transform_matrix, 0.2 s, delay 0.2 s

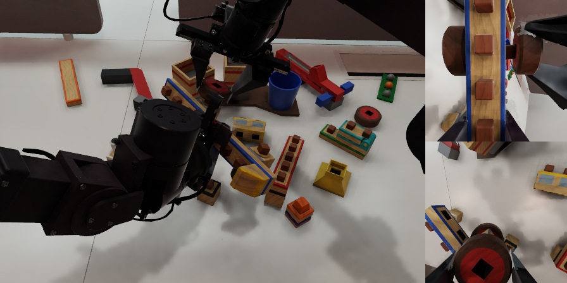R 372 26 173, 9 34 -94, -4 -94 -34, 52. L 294 20 141, 79 -46 -40, 26 -35 90, 31. Camera -74 40 533, 68 -2 -74, 0 -100 2
right matrix: 0.996 -0.036 0.086 0.372 -0.063 -0.939 0.338 0.026 0.068 -0.341 -0.937 0.173; gripper: 0.052
left matrix: 0.552 0.257 0.793 0.294 0.818 -0.350 -0.456 0.020 0.160 0.901 -0.404 0.141; gripper: 0.031

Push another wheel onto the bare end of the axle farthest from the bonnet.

right matrix: 0.996 -0.033 0.084 0.370 -0.059 -0.941 0.334 0.027 0.068 -0.338 -0.939 0.173; gripper: 0.010
left matrix: 0.553 0.249 0.795 0.296 0.818 -0.342 -0.461 0.018 0.157 0.906 -0.393 0.145; gripper: 0.000
